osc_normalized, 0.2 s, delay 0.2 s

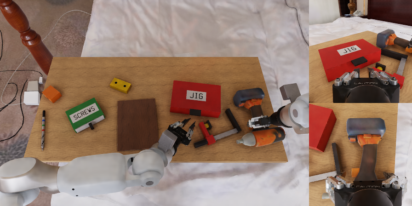R 542 -383 184, 31 6 -95, 19 -98 0, 98. L 536 -124 185, 74 -51 -43, -57 -82 0, 22. Camera 147 -7 987, 50 3 -87, 6 -100 -1

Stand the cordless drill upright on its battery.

[0.000, 0.000, 0.000, 0.000, 0.000, 0.000, -0.95, -0.001, -0.003, 0.001, -0.012, -0.008, 0.002, 0.60]
